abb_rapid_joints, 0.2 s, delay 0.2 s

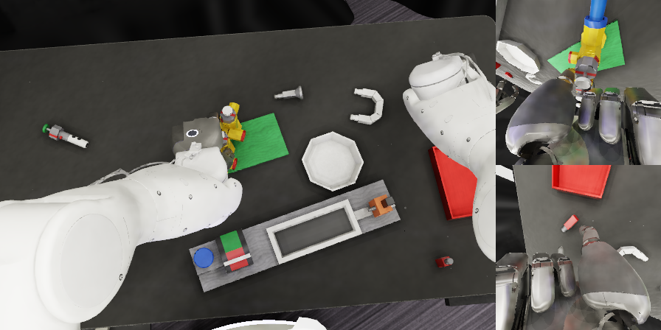R joints 98 -21 -73 48 -49 12 -25, 562 -427 58, -26 -42 -87, -85 52 0, 56, tips -55 -65 202, -52 -131 200, -28 -76 99, -8 -78 92, 10 -84 81. L joints 107 4 -64 82 -15 -34 -33, 515 33 71, 10 -16 -98, 91 41 2, 29, tips -44 81 199, -43 121 200, -19 77 101, 2 79 94, 19 86 84. Camera 241 7 956, 25 -2 -97, -10 -100 0
T_ROB_R: MoveAbsJ [98.2,-21.0,-73.1,48.2,-49.2,12.0,-25.5], vmax, fine, tool0;
T_ROB_R: g_MoveTo 56.4;
T_ROB_R: Set_thumb [-54.8,-64.5,202.2];
T_ROB_R: Set_index [-52.2,-130.9,199.8];
T_ROB_R: Set_middle [-27.8,-76.2,99.2];
T_ROB_R: Set_ring [-7.8,-78.0,92.4];
T_ROB_R: Set_little [10.2,-84.1,81.3];
T_ROB_L: MoveAbsJ [106.9,4.1,-64.0,82.1,-15.5,-33.8,-33.4], vmax, fine, tool0;
T_ROB_L: g_MoveTo 29.3;
T_ROB_L: Set_thumb [-43.7,80.9,198.8];
T_ROB_L: Set_index [-43.2,121.2,200.1];
T_ROB_L: Set_middle [-18.6,77.5,101.1];
T_ROB_L: Set_ring [1.5,79.4,94.4];
T_ROB_L: Set_little [19.5,85.8,83.7];

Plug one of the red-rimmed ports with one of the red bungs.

T_ROB_R: MoveAbsJ [94.4,-22.3,-73.8,46.3,-48.8,9.3,-25.0], vmax, fine, tool0;
T_ROB_R: g_MoveTo 59.0;
T_ROB_R: Set_index [-52.1,-130.6,199.8];
T_ROB_L: g_MoveTo 0.0;
T_ROB_L: Set_thumb [-43.8,80.6,198.9];
T_ROB_L: Set_index [-43.1,121.0,200.0];
